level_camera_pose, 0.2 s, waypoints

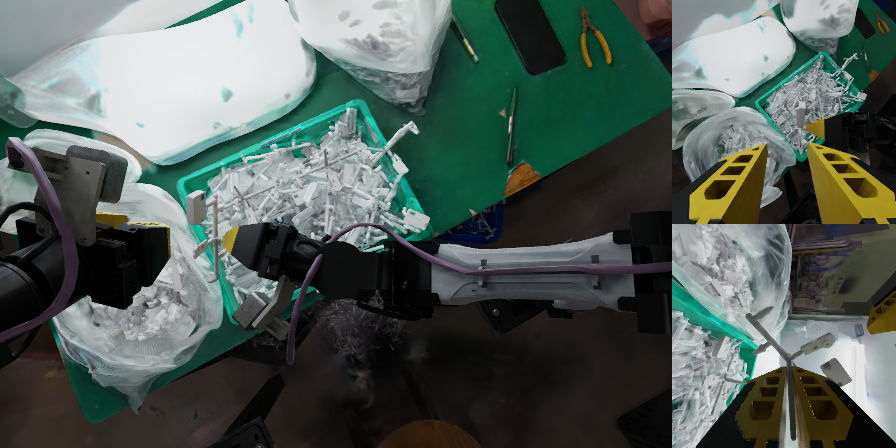R -133 550 70, -94 21 27, -20 -98 5, 4. L -206 440 69, 23 84 49, 97 -14 -22, 40. Camera 749, 0 99 17, 100 0 0
R467638268406521527480402505004 L448610267523584549597486478040

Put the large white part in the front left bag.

R466631266403508522491400499000 L455609268529581551595483473040
